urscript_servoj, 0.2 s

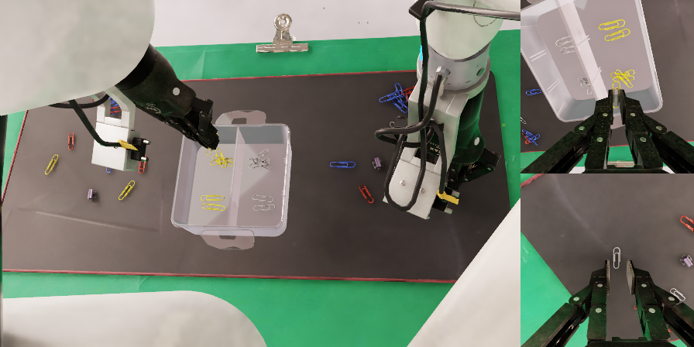R joints 119 -52 -100 82 -90 -76 -20, 380 -265 39, 0 0 -100, 44 90 0, 19. L joints -123 81 95 -59 78 76 62, 430 21 72, -1 -24 -97, 33 92 -23, 7. Camera 4 -205 865, 42 18 -89, 5 -98 -17
servoj([2.0777, -0.9056, -1.7396, 1.4388, -1.5708, -1.3268, -0.3481]) # right
rq_move(206) # right
servoj([-2.1439, 1.4205, 1.6664, -1.0254, 1.3656, 1.3317, 1.0824]) # left
rq_move(237) # left

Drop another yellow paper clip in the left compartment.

servoj([2.0588, -0.9087, -1.7442, 1.4321, -1.5824, -1.3085, -0.3505]) # right
rq_move(205) # right
servoj([-2.1228, 1.4222, 1.6693, -1.0191, 1.3776, 1.3176, 1.0870]) # left
rq_move(255) # left
